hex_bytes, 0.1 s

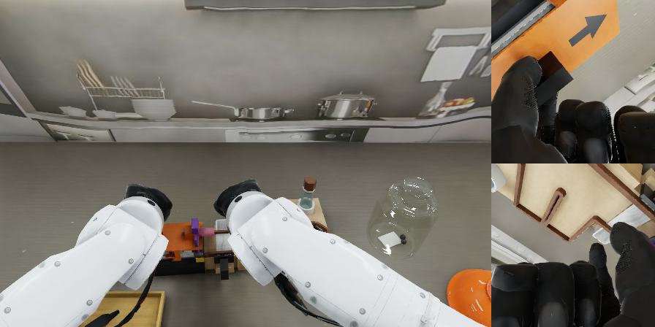R -13 565 429, -13 99 -2, 8 -1 -100, 14, tips -14 -138 173, -17 -168 173, -13 -137 112, 2 -131 102, 13 -132 90. L -172 584 429, 1 100 1, -13 -1 99, 12, tips 8 135 181, 3 165 177, 2 139 117, 13 138 107, 27 128 86. Camera 682, 1 68 73, 100 -1 0

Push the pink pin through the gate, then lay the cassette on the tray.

87F83E7957F883780EC258008008008008008008008008008008008008008008008098007F7800800800FFF800800800800800800800800800800800800800800800
